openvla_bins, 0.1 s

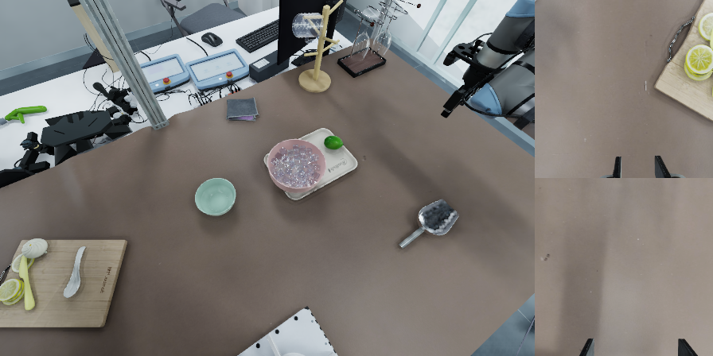R 600 -221 806, 3 52 85, 81 -52 28, 87. L -778 415 487, -1 48 88, 86 -44 25, 38. Camera 799, 0 -49 -87

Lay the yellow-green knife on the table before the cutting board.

128 128 128 128 128 128 255 139 117 142 128 128 126 112
